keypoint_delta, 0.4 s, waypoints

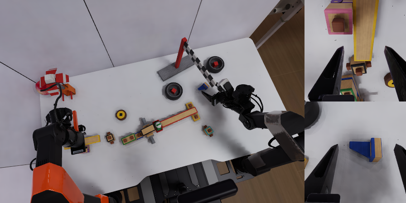R 270 765 289, -55 50 67, 77 0 63, 70. L -291 736 38, 0 100 0, -22 0 97, 52. Camera 823, 0 96 28, 100 0 0

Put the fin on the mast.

R486537517496504495503508500 L505498499496498508495500499
